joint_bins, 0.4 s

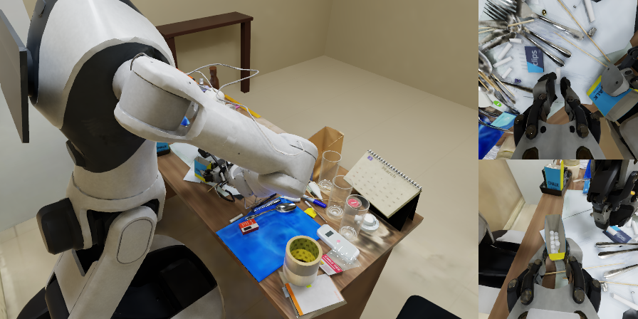R joints -25 -55 -27 -84 -54 -21 -23, 241 38 57, -16 91 -38, 99 17 0, 28. L joints 59 -51 -29 -110 49 14 -63, 331 102 67, 26 -26 -93, -68 -73 1, 7. Camera -190 -734 784, 48 63 -61, 80 -60 0

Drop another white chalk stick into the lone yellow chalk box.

128 128 128 128 128 128 128 51 128 151 125 85 120 90 126 0
